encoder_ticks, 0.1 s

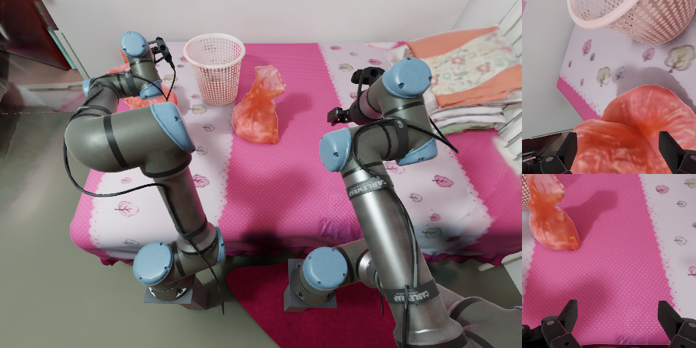R joints -73 -53 -111 -78 83 16, 371 -311 969, 50 1 -87, -2 -100 -2, 88. L joints -67 -108 -91 -27 87 79, 758 410 865, 66 20 -72, -59 -46 -67, 88. Camera -195 -45 1527, 56 -1 -83, 2 -100 3
1219,1440,783,1163,2995,2232,88,1284,816,1017,1739,3042,2944,88

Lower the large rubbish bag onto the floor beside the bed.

1219,1440,783,1163,2995,2232,88,1317,791,1096,1622,3004,2884,87
